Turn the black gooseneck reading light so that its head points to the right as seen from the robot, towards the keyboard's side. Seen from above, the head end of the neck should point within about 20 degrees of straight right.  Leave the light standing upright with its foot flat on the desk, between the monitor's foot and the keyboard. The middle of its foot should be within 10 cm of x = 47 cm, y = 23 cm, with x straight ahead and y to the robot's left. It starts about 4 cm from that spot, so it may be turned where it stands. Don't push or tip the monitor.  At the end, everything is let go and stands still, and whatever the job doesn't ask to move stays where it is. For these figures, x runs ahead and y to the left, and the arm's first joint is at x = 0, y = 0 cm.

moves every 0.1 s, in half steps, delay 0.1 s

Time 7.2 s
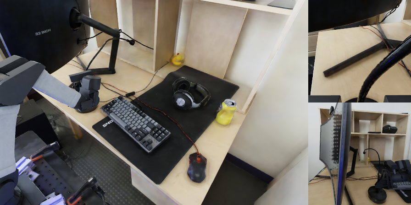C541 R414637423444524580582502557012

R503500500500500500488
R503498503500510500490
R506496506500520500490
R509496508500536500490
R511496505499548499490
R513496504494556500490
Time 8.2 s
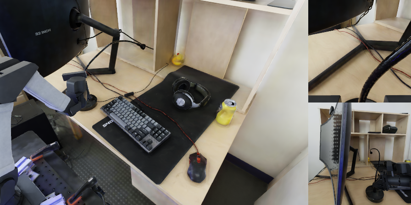C541 R413637428475522594597500525012

R537498494494570503490
R539498491497572503490
R541498487497572503490
R544498484497572503490
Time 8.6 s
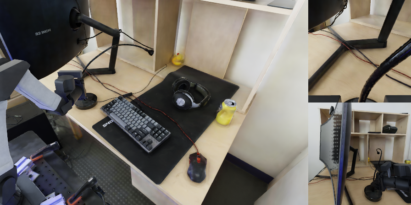C541 R414637431502523597600500498012

R544498481499572501490
R545496482499572501490
R545496482499574501490
R545496485500574500490
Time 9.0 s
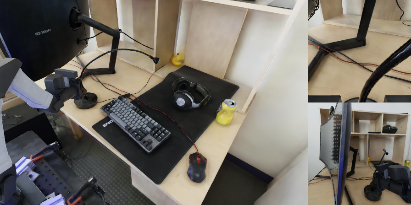C541 R415637431526524593596500473012

R546496487501574499490
R546496487501572499490
R545498485501572499490
R544500484503572497490
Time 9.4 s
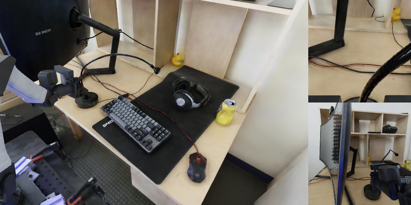C541 R417637432555526580582499443012

R541502481503572497490
R536504477503564497490
R535504475504558499490
R528504474504542496490
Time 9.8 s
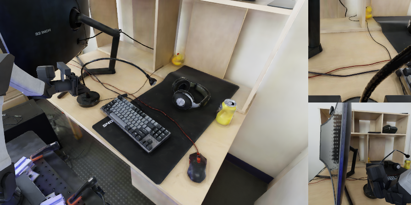C541 R419637433573526564566498425012

R524504476504528496490
R519504474501518496490
R517506477500514497490
R515506479500514497490
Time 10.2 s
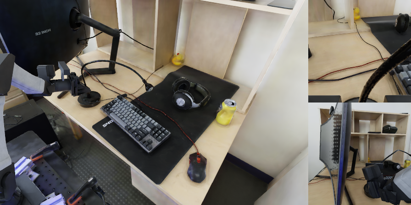C541 R421637433579524557558500419012

R515506479499512496490
R514506480497510497490
R510506484497506497490
R508504489
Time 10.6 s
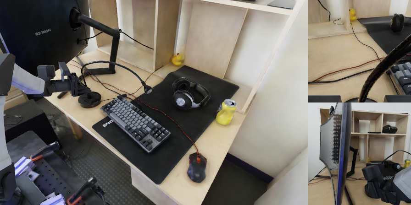C541 R422637432581523554555501417012

R507504490
R503504491
R501504493
R500504494
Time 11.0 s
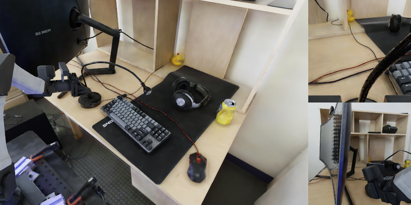C541 R422637431582523553554501416012

R499504496
R499504496
R499504496
R500504497
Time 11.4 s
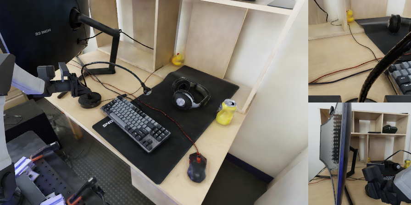C541 R422637431582523552554501416012

R499504499
R499504499
R499504499
R499504499
R497504500
R497504500
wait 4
R500502500497500500536
R500502500497500500536
R499500504501500501532
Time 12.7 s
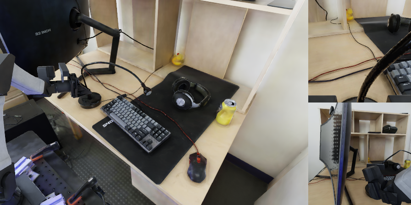C541 R422639429582524552554496416027

R497480520514500503510
R498480523516500504500
R497484517511500503500
R497486514509500503500
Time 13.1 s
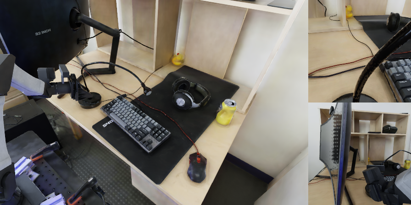C541 R422639428582525552554495416049

R497488514509500503500
R497488514507500501500
R486484500504494504525
R477480483500486506525
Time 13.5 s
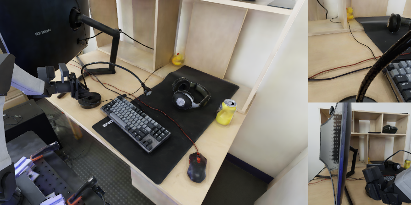C541 R422638430582524553555498416060

R465474455496478507514
R457462433494470509500
R460462447496474507500
R461468445496472507500
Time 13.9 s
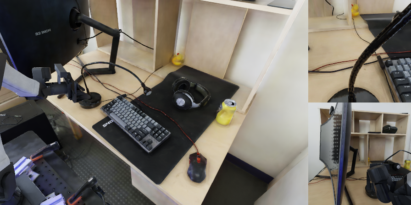C541 R418634423575528561563500422074

R466484437492472506500
R469492428489474503500
R475490451492480500500
R478492456492482500500
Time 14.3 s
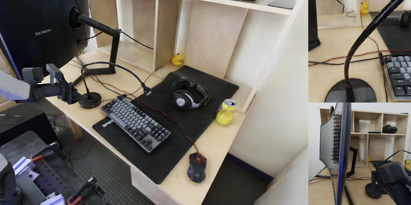C541 R414631416567531568571502430074

R484498454492484500500
R487502451492484500500
R488500455493486499500
R490500462493488499500
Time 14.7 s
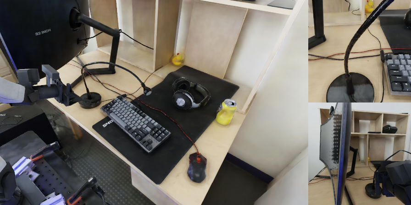C541 R412630411562533571575502434074

R492500465493490499500
R492500465494490497500
R495502462493492499500
R495504462491492497500
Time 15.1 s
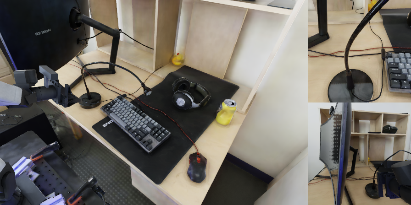C541 R412630408559534573577502437074

R495502470494494497500
R497502475494494497500
R498506476493496496500
R500506477493496496500
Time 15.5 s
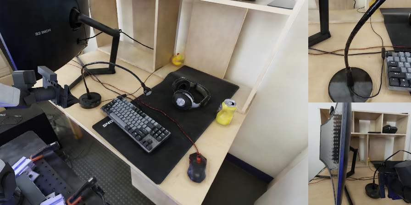C541 R411629407557535574579502438074

R500506477493498496500
R500506477494498497500
R500504483
R498502490
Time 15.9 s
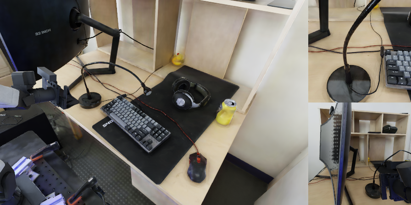C541 R411630405557535574579501438074

R499500496
hold
hold
hold
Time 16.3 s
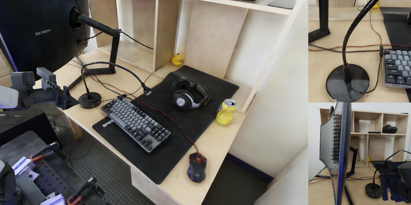C541 R411630405557536574579500439074

hold
hold
hold
hold
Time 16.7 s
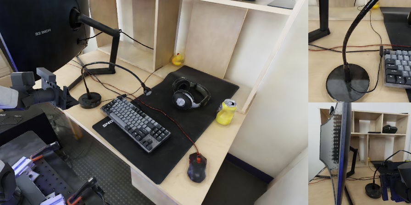C541 R411630404557536574579500439074

hold
hold
hold
hold
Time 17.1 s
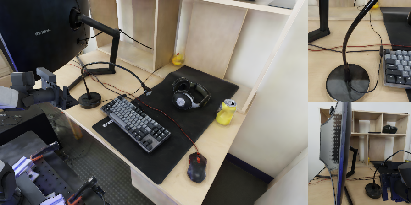C541 R411630404557536574579500439074

hold
hold
hold
hold
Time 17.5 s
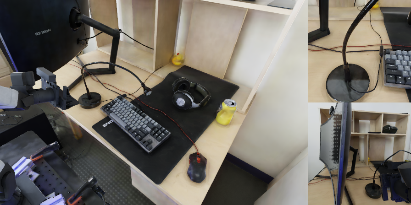C541 R411630404557536574579500439074

done
